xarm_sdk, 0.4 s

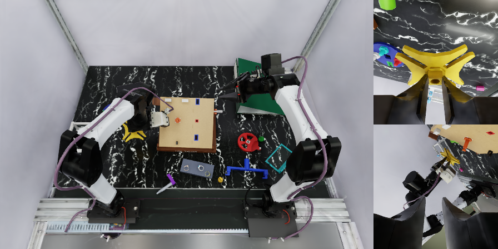R 354 -110 300, 33 78 -53, -56 -30 -78, 24. L 300 237 134, 18 6 -98, -97 -15 -19, 20. Camera -178 10 968, 51 1 -86, 0 -100 -1
right.set_servo_cartesian([354.0, -110.3, 300.2, -124.6, 19.7, -35.9])
right.set_gripper_position(241)
left.set_servo_cartesian([300.0, 236.7, 134.4, -169.2, 2.0, -81.1])
left.set_gripper_position(195)

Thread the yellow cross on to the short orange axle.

right.set_servo_cartesian([400.6, -114.2, 303.9, -124.3, 7.4, -31.7])
right.set_gripper_position(237)
left.set_servo_cartesian([315.4, 169.6, 165.5, -158.3, 3.3, -84.1])
left.set_gripper_position(0)
